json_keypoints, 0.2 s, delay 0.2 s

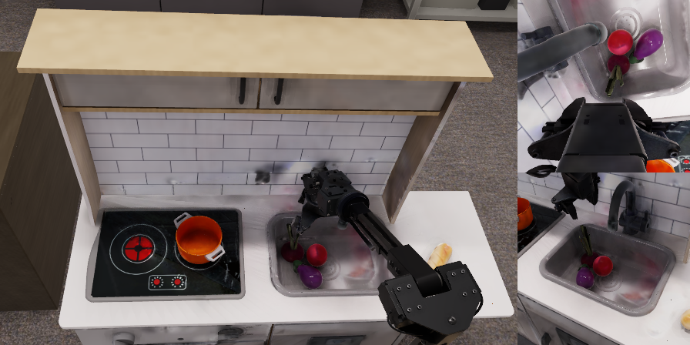R 309 72 93, 28 8 -96, -90 37 -24, 44. Camera -193 257 858, 61 -12 -78, -9 -99 8
{"arm": {"points": [275.0, 62.7, 207.3, 337.8, 60.2, 100.2, 279.8, 83.8, 85.0]}}

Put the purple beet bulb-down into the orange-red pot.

{"arm": {"points": [291.2, 70.5, 187.8, 337.5, 59.0, 72.9, 279.4, 88.5, 65.2]}}
